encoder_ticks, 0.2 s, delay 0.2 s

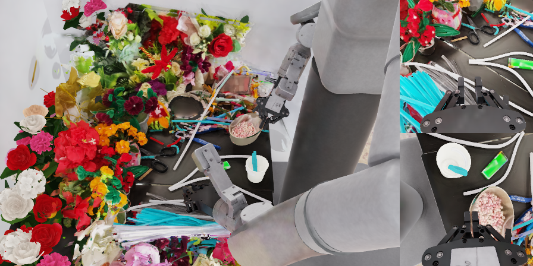R joints -50 6 -14 -115 -60 4 37, 150 -56 102, 38 46 -80, 92 -26 28, 2. L joints -42 62 111 -87 -51 -30 -2, 325 187 131, 53 -69 -49, -80 -60 0, 15. Camera 284 760 903, 3 -70 -72, -100 -5 1
1474,2119,1889,740,1366,2092,2473,2,1570,2751,3311,1062,1473,1702,2026,15

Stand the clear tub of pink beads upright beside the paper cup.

1521,2141,1872,841,1397,2082,2410,0,1570,2751,3311,1062,1473,1702,2026,14
